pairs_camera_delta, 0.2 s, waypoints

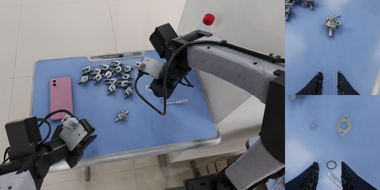R 56 -13 662, -19 38 91, 50 -76 42, 29. L -152 119 590, 56 -18 81, 66 69 -30, 20. Camera 634, 9 -45 -89

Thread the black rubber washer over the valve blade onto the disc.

R: position x=+17 y=+19 z=+22 rotation rx=-4.1 ry=+5.7 rz=-3.6 grip=+1 | L: position x=+2 y=-9 z=-9 rotation rx=+2.0 ry=+1.3 rz=+0.5 grip=+1
